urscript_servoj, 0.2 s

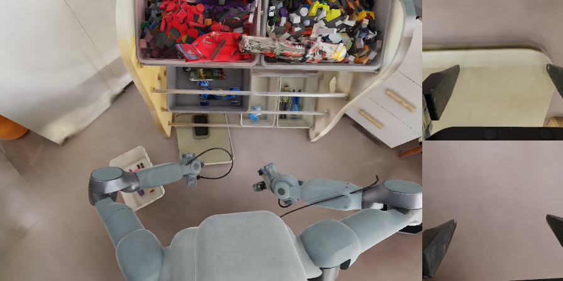R joints -17 24 -70 122 98 -24 48, 263 -217 181, 22 6 -97, 33 -94 1, 92. L joints 10 -57 78 -86 58 -7 52, 395 122 64, 23 1 -97, 0 100 0, 87. Camera 102 48 1452, 29 -3 -96, -9 -100 0
servoj([-0.3009, 0.4115, -1.2244, 2.1364, 1.7167, -0.4148, 0.8392]) # right
rq_move(23) # right
servoj([0.1668, -1.0007, 1.3532, -1.5055, 1.0188, -0.1193, 0.9017]) # left
rq_move(35) # left

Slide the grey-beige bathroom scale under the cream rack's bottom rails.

servoj([0.1675, -1.0016, 1.3536, -1.5086, 1.0177, -0.1186, 0.9022]) # left
rq_move(36) # left
